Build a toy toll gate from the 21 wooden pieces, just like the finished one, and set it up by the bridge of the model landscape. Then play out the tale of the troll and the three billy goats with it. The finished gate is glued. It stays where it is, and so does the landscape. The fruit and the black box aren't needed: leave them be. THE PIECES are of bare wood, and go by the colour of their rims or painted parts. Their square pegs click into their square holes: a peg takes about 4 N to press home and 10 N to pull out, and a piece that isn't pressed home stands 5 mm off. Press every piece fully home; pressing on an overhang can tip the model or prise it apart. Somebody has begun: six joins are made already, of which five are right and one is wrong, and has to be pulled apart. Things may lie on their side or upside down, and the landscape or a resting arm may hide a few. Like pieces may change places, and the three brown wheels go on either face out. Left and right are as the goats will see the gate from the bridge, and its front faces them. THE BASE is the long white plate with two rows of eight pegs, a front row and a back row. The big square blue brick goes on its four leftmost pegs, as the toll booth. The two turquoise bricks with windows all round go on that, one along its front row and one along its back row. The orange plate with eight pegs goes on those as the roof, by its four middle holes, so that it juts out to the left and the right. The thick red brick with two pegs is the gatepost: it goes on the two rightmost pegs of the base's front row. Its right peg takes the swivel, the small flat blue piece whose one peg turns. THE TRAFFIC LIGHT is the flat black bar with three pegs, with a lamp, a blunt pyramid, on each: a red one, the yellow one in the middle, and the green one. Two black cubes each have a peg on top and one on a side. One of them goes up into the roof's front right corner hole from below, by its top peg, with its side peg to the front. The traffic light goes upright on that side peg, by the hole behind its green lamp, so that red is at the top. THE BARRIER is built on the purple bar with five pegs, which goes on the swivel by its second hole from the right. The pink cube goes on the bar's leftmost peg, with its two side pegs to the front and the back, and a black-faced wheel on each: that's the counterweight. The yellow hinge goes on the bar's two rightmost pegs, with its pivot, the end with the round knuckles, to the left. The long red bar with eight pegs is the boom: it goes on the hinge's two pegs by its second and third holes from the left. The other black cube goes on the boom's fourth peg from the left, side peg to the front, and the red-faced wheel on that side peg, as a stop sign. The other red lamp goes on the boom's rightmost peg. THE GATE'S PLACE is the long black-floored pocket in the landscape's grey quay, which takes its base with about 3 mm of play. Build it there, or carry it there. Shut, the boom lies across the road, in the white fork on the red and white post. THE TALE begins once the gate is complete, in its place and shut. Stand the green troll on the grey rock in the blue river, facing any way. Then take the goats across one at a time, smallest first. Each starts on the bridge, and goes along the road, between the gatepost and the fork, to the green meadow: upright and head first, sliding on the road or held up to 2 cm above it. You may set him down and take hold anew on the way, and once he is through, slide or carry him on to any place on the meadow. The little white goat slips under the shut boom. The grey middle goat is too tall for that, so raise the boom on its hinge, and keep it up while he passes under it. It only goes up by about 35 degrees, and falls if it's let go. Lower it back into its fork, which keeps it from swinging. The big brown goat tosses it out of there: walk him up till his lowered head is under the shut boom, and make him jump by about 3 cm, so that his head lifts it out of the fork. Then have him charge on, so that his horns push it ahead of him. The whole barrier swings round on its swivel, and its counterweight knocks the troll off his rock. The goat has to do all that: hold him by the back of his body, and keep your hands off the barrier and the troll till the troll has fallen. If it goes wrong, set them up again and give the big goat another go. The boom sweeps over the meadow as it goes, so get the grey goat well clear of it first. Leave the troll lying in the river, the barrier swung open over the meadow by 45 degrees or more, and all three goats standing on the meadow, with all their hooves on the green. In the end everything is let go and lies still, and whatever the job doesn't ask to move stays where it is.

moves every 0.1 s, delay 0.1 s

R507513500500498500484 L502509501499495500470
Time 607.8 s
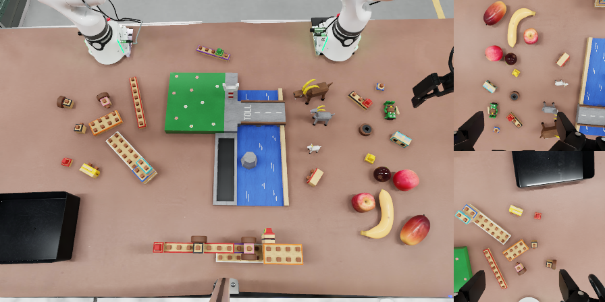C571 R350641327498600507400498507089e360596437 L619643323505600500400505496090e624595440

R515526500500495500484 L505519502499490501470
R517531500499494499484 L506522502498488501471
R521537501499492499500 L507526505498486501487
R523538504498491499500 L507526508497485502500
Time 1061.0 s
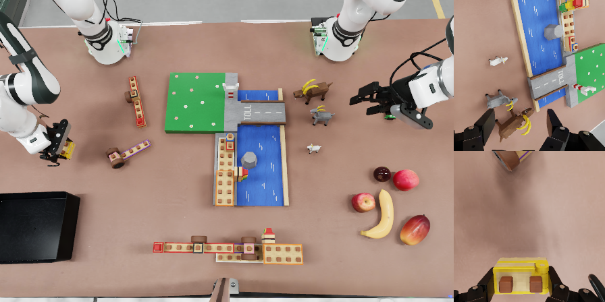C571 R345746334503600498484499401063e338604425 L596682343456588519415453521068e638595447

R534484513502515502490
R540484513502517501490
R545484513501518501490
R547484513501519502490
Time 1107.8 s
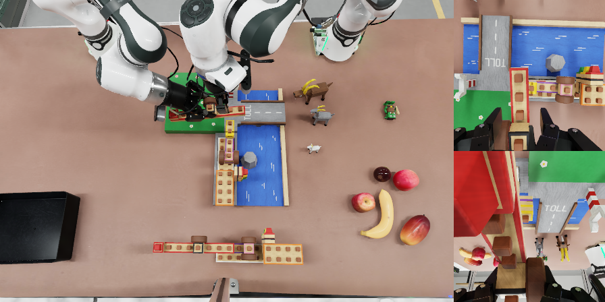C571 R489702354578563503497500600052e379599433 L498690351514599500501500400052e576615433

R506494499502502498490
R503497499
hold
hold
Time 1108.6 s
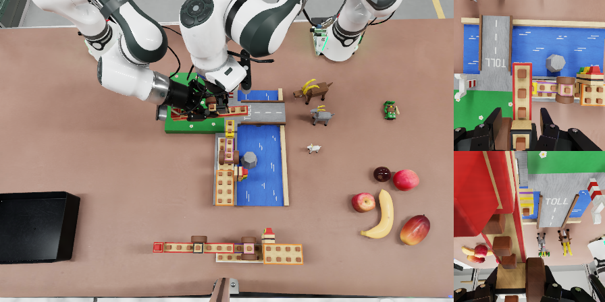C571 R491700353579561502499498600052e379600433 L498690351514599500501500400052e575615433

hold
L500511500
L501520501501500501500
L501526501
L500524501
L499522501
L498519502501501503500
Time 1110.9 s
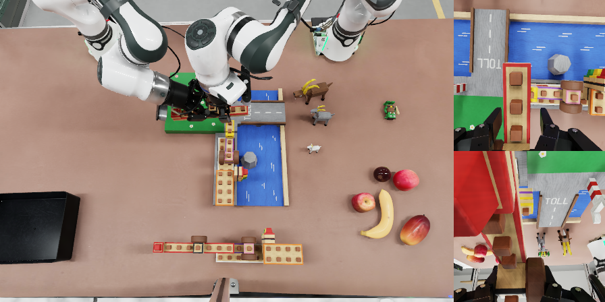C571 R491700353579561502499498600052e379600433 L499704351515599500501500400052e574616433

L500496502
L501498501
hold
hold
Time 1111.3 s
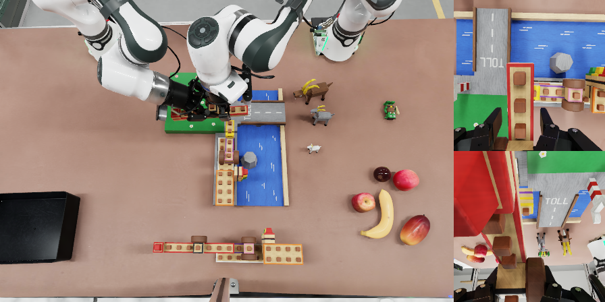C571 R491700353579561502499498600052e379600433 L499703352513599501501501400052e575615433

hold
hold
hold
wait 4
L499500499499500500460
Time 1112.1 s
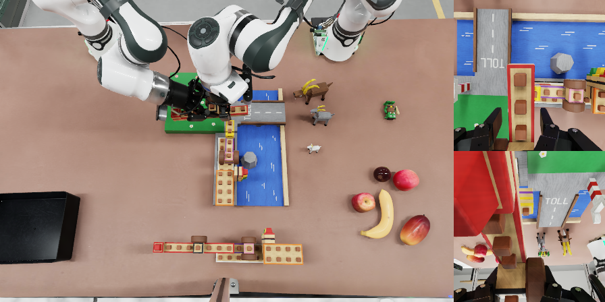C571 R491700353579561502499498600052e379600433 L500703352513599502501502400052e575615433

L499500499499500500460
L499501499500500500460
L501501499500500500466
L501501499500500500469
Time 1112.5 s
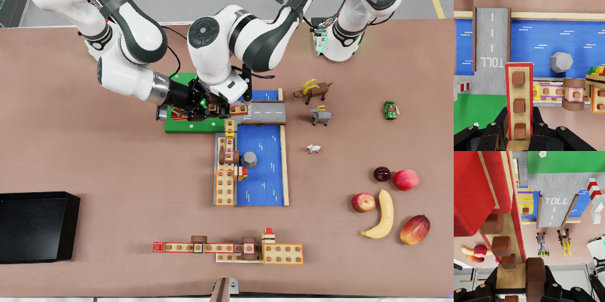C571 R491700353579561502499498600052e379600433 L499703352513599501500501400032e575615434

L501501499500500500469
L501501499500500500469
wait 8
R500500501500500500516
R500500501500500500516
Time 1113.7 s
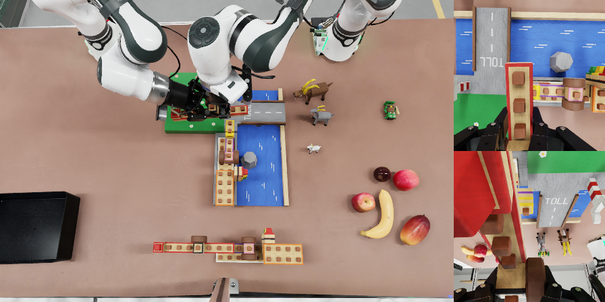C571 R491700353579561502499498600052e379600433 L499703352512599501500501400032e575615434

R500500501500500500516
R500500501500500500511
L497497501
L495495502
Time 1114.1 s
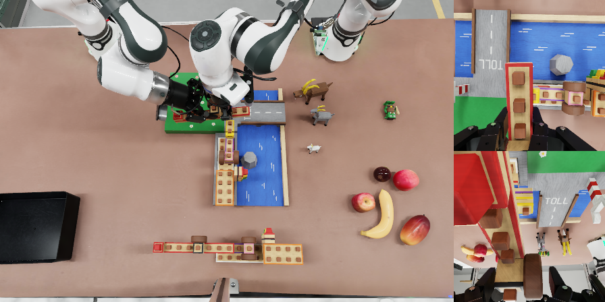C571 R491700353579561502499498600068e379600433 L501705351513599502501502400032e575615433

L495495502
L496495501
L497495501
L498496500
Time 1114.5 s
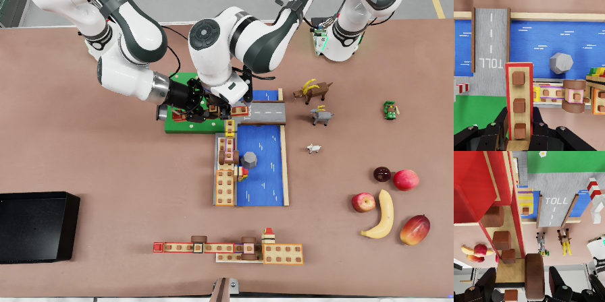C571 R491700353579561502499498600068e379600433 L500704351513599501500501400032e575615434

L500498501
R491494500 L501499501
R482487500
R473481500
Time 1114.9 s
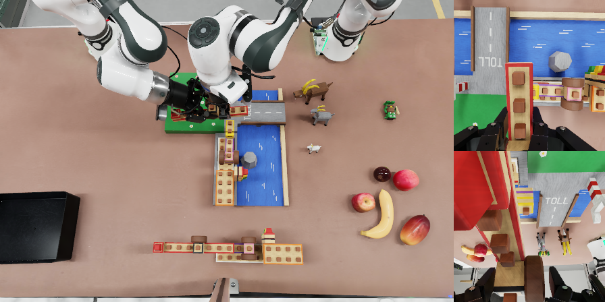C571 R491699353579561502499498600068e379599433 L499703351512599501500501400032e575615434

R466477502
R461478503
R458480504
R453484504501499505500 L503501503501504500490
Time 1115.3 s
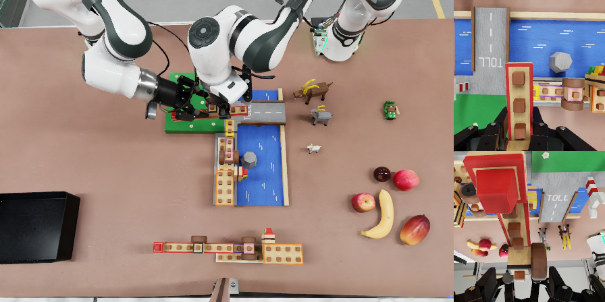C571 R482691351581559501499499600068e375597440 L499704351513599501500501400032e575615434

R449487504501499507500 L505502504501509500490
R452490504502500508500 L507503505501511501490
R451492503502500508500 L510504506502514501490
R450494503502500509500 L512504506501516502490
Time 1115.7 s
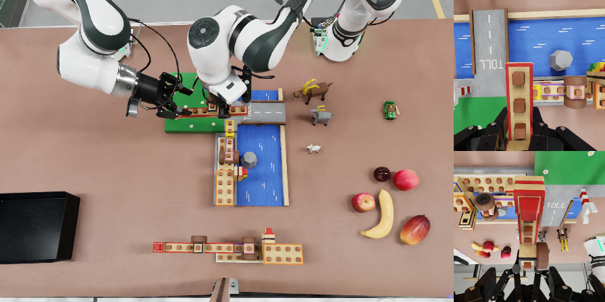C571 R471687350579562501499500600068e372595446 L499704352513599502493503400032e575615434

R447495502502500509500 L512504506501517502490
R460498502502500508500 L510503504500513502490
R459498502502501508500 L511503504500514502490
R457499502502501509500 L511504503499515502490
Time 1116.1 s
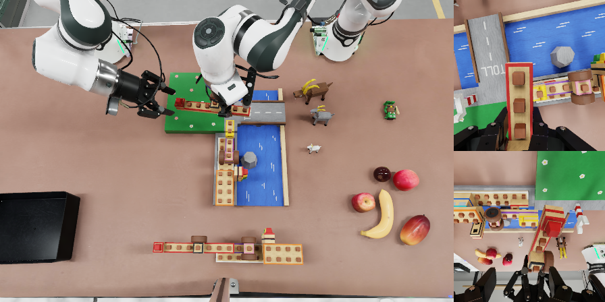C571 R458685349575566501498501600068e369594452 L501705354512599503480505402032e578613435

R450499501502500510500 L512504503499517502490
R460499502502500508500 L511504502499513501490
R458499501502501508500 L512503502499514501490
R456500501502501509500 L512503501498516501490
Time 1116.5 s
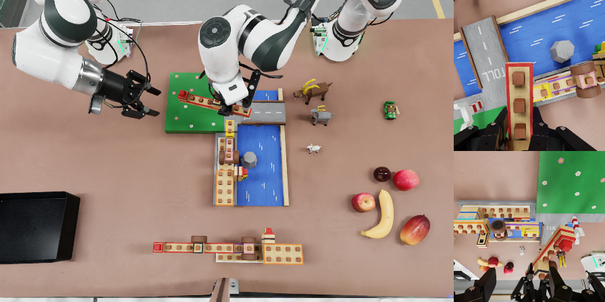C571 R447684348571571501498501600068e368593455 L502706356510599504467507406032e580611435

R450500500503501510500 L512503501498518501490
R460500501503501508500 L511503500498514501490
R458499500502501508500 L512503501498514501490
R456500500502501509500 L512503500498515501490
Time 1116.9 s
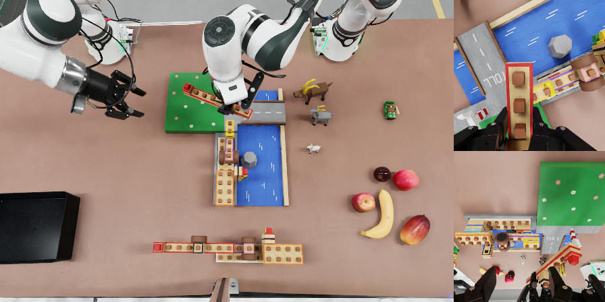C571 R435683347566575501498500600068e366593458 L504707357509600504454507412032e582609436

R450499500502501511500 L513503501498517501490
R461499500502501508500e491500506 L511502500498513501490
R459497499502501508500e491500505 L511503501498514501490
R457498499502501508500 L511503500498516501490
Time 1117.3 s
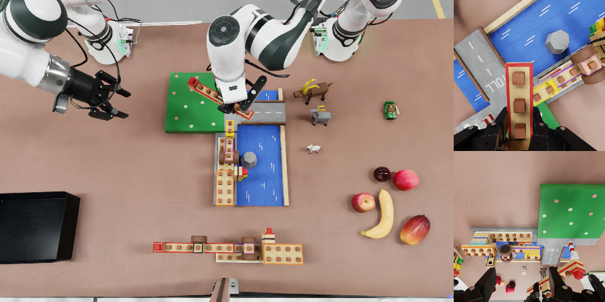C571 R424683346561579501498500600068e365593460 L505707358508600504443507418032e584608437

R453498498502501510500 L512504501498518501490
R465498498502501508500 L511503500497514501490
R463496497502501508500 L512504500497515501490
R458496496502501508500 L512504501498517501490
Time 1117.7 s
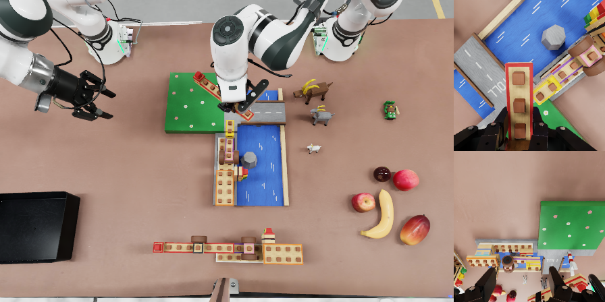C571 R412683346556583500498500600068e364593461 L507708359507600503432507427032e586607437

R457496496502501508500 L512504501498517501490
R454496495502501508500 L513506501498520502490
R452496495502501508500 L513507501498523502490
R464497496501500506500 L512506500498518501490
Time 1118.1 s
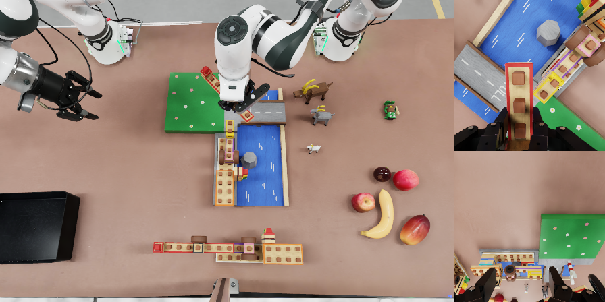C571 R401682345552586500499500600068e363593461 L508710360506600503420506440032e587605437

R476498497501500504500 L511507500497520501490
R487500499501499504500 L510508499497522502490
R491501500501499504500 L509511499497526502490
R492501500501498504500 L509513498498527502490
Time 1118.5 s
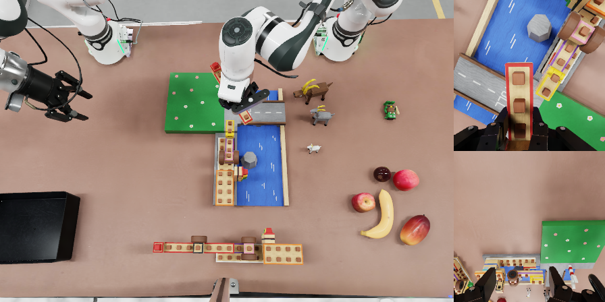C571 R396681344550586500500500600068e363593461 L509713361504600503409505460032e589604437

R492500500501499504500 L507513496498527502490
R494500499 L504513494498527502490
R496500499 L501513493498526503490
R498500499 L499514492498525503490
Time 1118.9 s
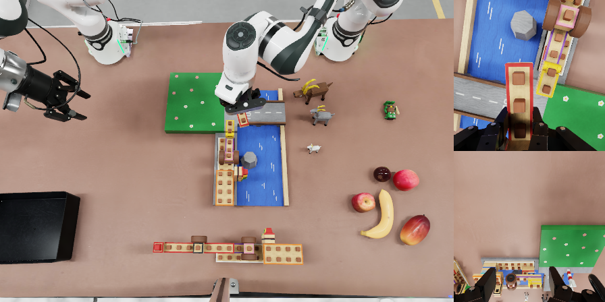C571 R394681344548588501499500600068e363593461 L510716360503600502402503482032e589604437

L498515492498518502490
L497516492498511501490
R502501499 L496516492498506501490
R502501499 L495516492498504501490
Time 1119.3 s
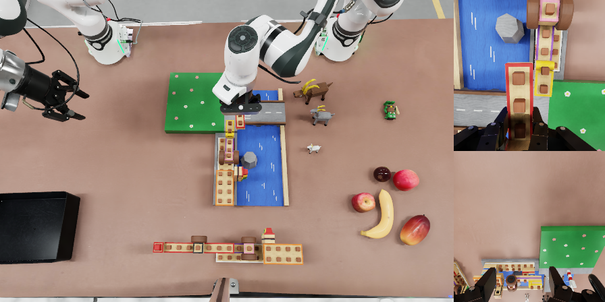C571 R394681344547588501500499600068e363593461 L510718359501600502400501499032e589605436

R502501499 L494515491498504501490
R501501498 L494515491499504501490
R500501498 L495513491499503501490
R500501498 L495510492
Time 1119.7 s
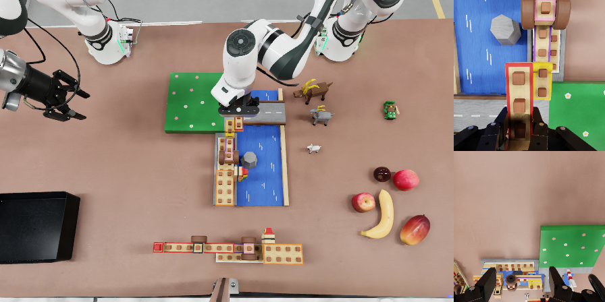C571 R394681344547588501500499600068e362593461 L509721359502600501400502502032e588606436

R500501498 L495507492
R500501498 L495505493
L495504493
L495504494
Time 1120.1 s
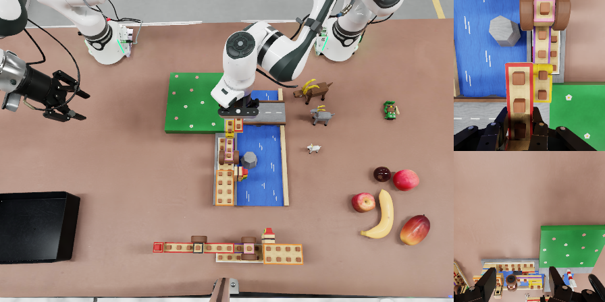C571 R394681344547588501500499600068e362593461 L509722358501600500400501503032e587606435

L496504497
L497503499
hold
hold
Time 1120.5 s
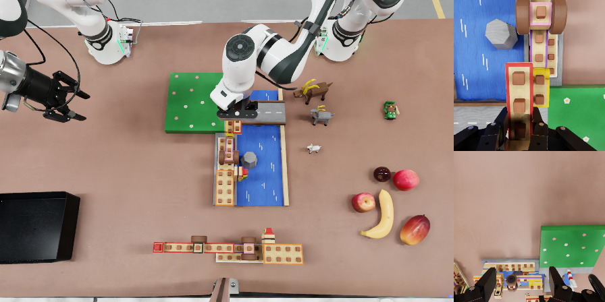C571 R394681344547588501500499600068e362593460 L508723357501600500400501504032e586607434

hold
L501498501
hold
L501499501
L502499501
L502499501
L502499501
L502499501
L497500498
L493502495
L488503491
L485506488501501500490
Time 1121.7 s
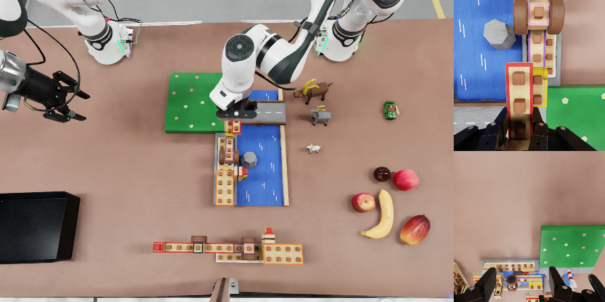C571 R394681344547588501500499600068e362593460 L507723356500600500400500503032e585608434

L484508487
L485510488
L487509490
L490510494
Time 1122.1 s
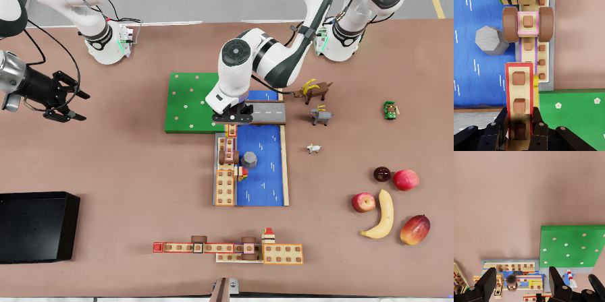C571 R394681344547588501500499600068e362593460 L503724353499600500400499504032e583610432

L494511497
L497511499
L498511499
L498511499
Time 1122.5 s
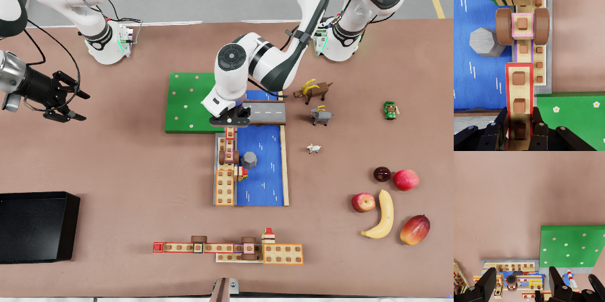C571 R394681344547588501500499600068e362593460 L502726352499600500400499504032e581612431

L498508498
L497507498
L497505498
L496504498
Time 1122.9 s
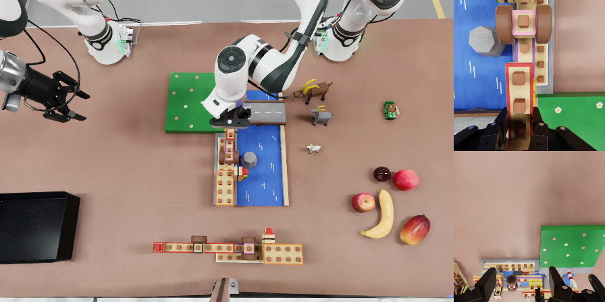C571 R394681344547588501500499600068e362593460 L502728353500600501400500504032e580612431

L496504498
L496504498
L497504498
L498503498
L499502499
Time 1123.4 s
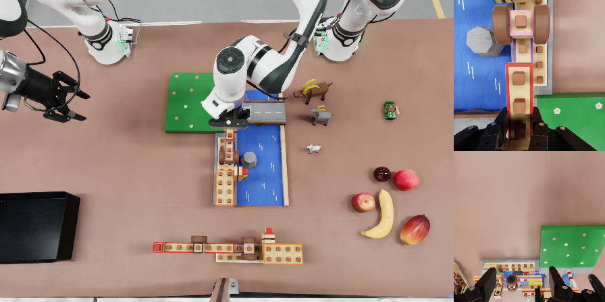C571 R394681344547588501500499600068e362593460 L501729352500600501400500504032e579613430

hold
hold
L501498501
L501498501
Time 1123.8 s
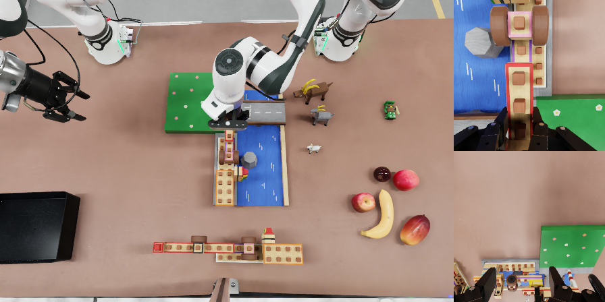C571 R394681343547588501500499600068e362593460 L501729352500600501400500504032e579614430

L501499501
L501499501
L501499501
L501499501
L501499501
hold
L501500501
hold
L501501501
hold
hold
L501502501
L501502501
L501502501
L501502501
L501503501
L501503500
L500503500
L500502500
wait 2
L499502499
L499502499
L499503499
L499504499
L499505499
L499506499
L499506499
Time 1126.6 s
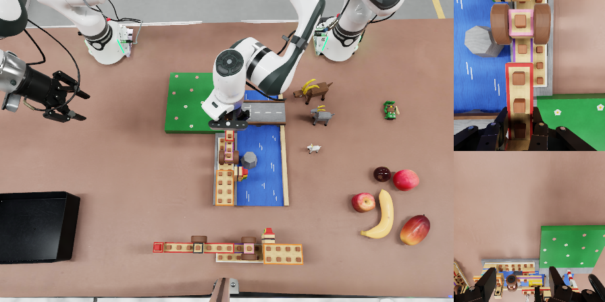C571 R394681344547588501500499600068e362593460 L501730352500600501400500504032e579614430

L500506499
L500504499
L500503500
L500502500
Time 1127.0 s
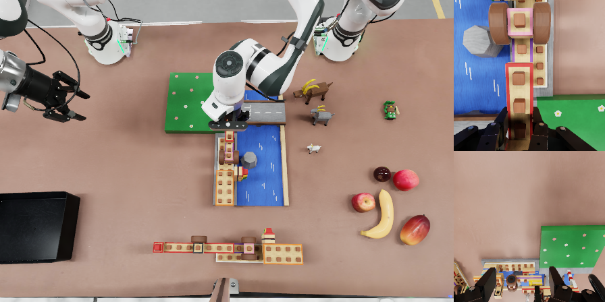C571 R394681344547588501500499600068e362593460 L501731352500600501400500504032e578614430

L500502500
L500502500
L500502500
L500502500
L500502500
L500502500
L500502500
L500502500
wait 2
L501504501
L502507502500500499490
L503510502
L504513503501500498490
L505516504502500497490
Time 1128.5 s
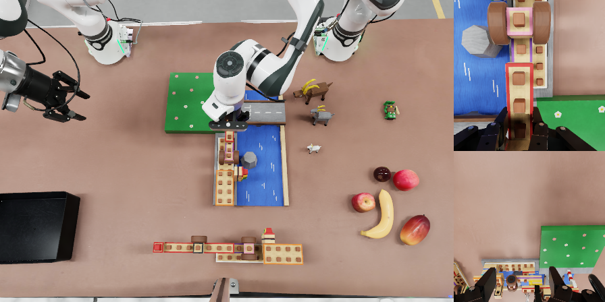C571 R394681344547588501500499600068e362593460 L501732352500600501400500504032e578614430

L506519504502500497490
L507521505502501496490
L508524506502501496490
L508524506502501496490
L508524506502500496490
L505513503501500497490
L502501501501501499490
L502501501
L502502501
L502502501
L502502501
L502502501
L502502501
L502502501
L502502501
L502502501
L502502501
L502502501
L502502501
L502502501
L502502501501500499517
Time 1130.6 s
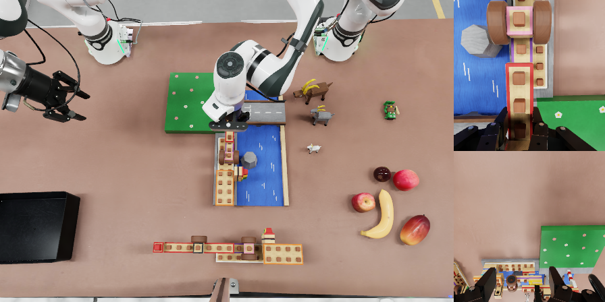C571 R394681344547588501500499600068e362593460 L501732352500600501400500504032e578614430

L502502501501500499517
L502502501501500499517
L501501501500500499510
L499497499
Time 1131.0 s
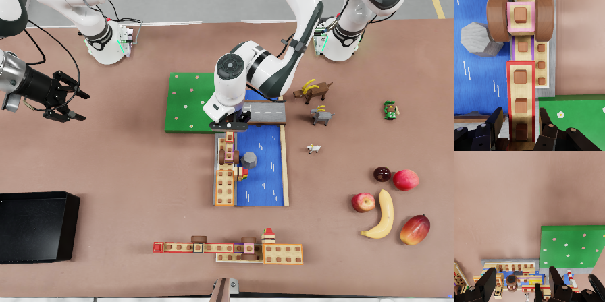C571 R394681344547588501500499600068e362593460 L502734353501600502400501505049e578615430

L498493498
L497492498
L498493498
L499494499
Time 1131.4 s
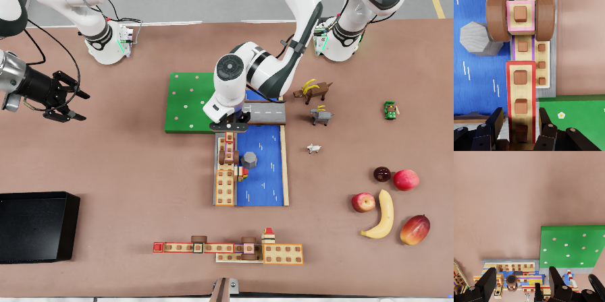C571 R394681344547588501500499600068e362593460 L501734353500600501400500505048e578615430

L500495500
L501497501
L502498502
L502499502
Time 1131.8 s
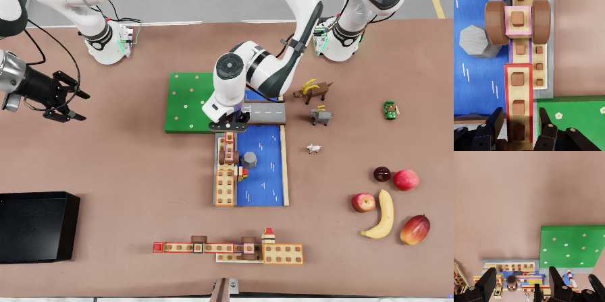C571 R394681344547588501500499600068e362593460 L501733352500600501400500505048e578615430

L502499502
L502500501
hold
hold
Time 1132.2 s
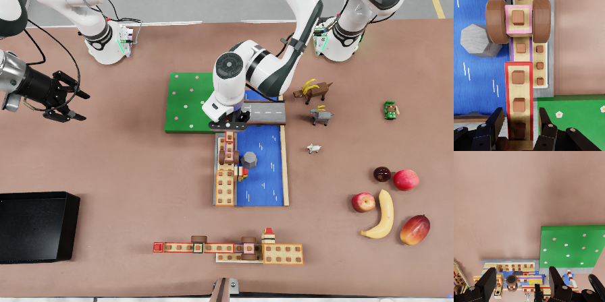C571 R394681344547588501500499600068e362593460 L501733352500600501400500505048e578615430

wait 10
L500488500
L500477500
L500466500
L501460498
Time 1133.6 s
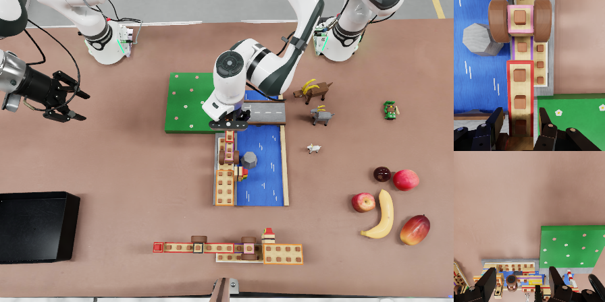C571 R394681344547588501500499600068e362593460 L501730353500600502400500504048e579614431

L507459498
L513462497
L526471499501501498500
L537480501
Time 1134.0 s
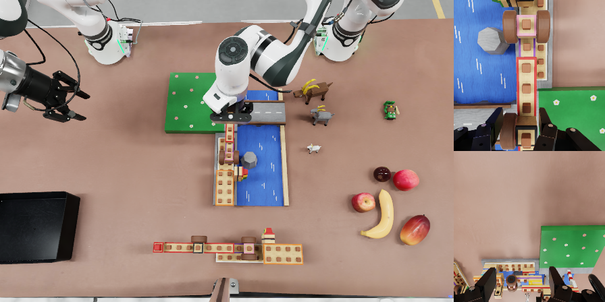C571 R394681344547588501500499600068e362593460 L503718353500600502400500504048e584609433

L540488503502501498500
L545495505502502499500
L547499507503503499500
L550501507503504500500
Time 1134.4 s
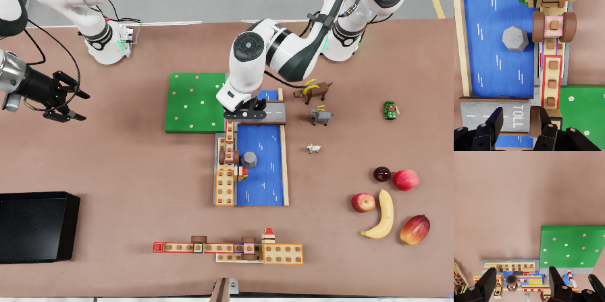C571 R394681344547588501500499600068e362593460 L515714354502600504400502501048e590605435

L537501505502504500500
L537502504502505501500
L538503502501505501500
L543504501501505501500
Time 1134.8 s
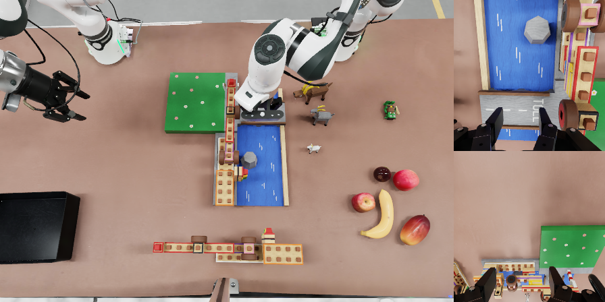C571 R394681344547588501500499600068e362593460 L527716357503600508400503502048e597601437

L533503499500504501500
L534502499501504502532
L536502499501504502532
L542504499501504501531
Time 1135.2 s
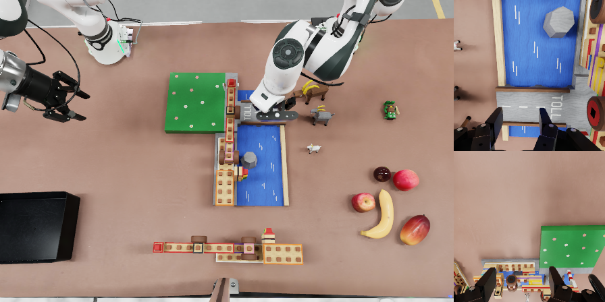C571 R394681344547588501500499600068e362593460 L539717359504599512400504502055e602599438

L533502497500504501519
L534502498500504502507
L536502498501504502500
L542503499501504502500
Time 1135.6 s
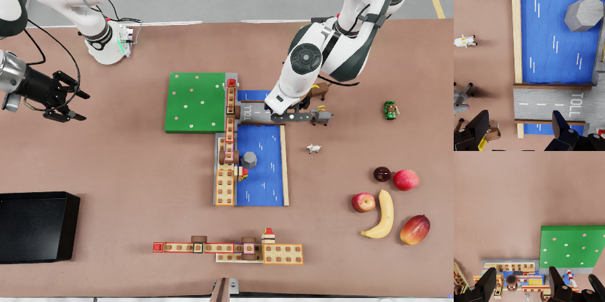C571 R394681344547588501500499600068e362593460 L550720360505599515400505503081e607597439

L533501497500504502500
L534501497500504502500
L536501498500504502500
L542502498501504501500
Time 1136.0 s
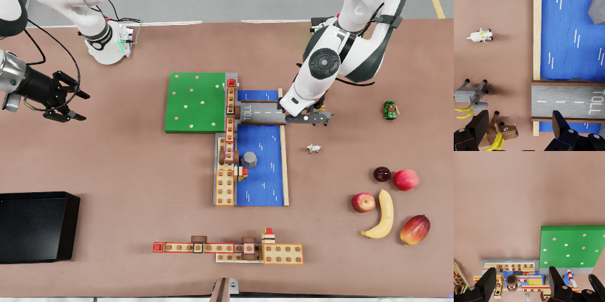C571 R394681344547588501500499600068e362593460 L561722362505598519400505503081e612596440

L532501496500504502500
L534500497501504502500
L537500497501504501500
L543501498502504501500
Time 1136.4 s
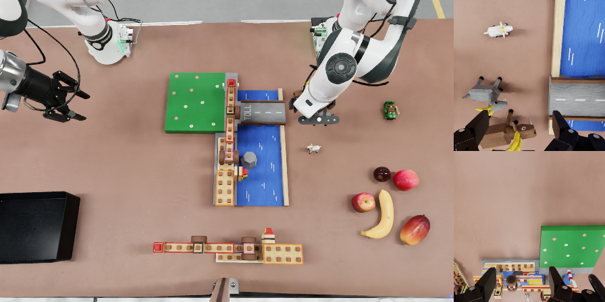C571 R394681344547588501500499600068e362593460 L572724363506597521400505504081e616595441

L534499497501504501500
L536499498501504501500
L538499499502504501500
L544499500502504501500
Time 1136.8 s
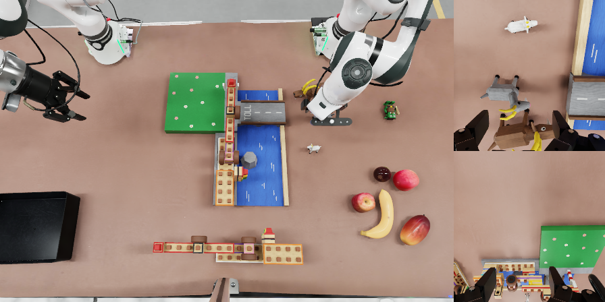C571 R394681344547588501500499600068e362593460 L583726364507597524400506505081e619595441

L535498498502503502500
L537498498502503502500
L539498498502503501500
L545499499502504501500
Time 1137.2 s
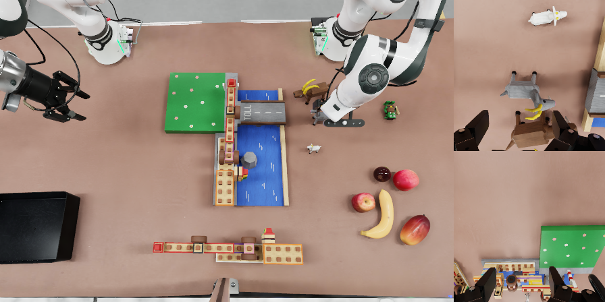C571 R394681344547588501500499600068e362593460 L594728366507596528400506505081e622595441

L535498497501503501500
L536498498501503501500
L539498498501503501500
L545499498502504501500
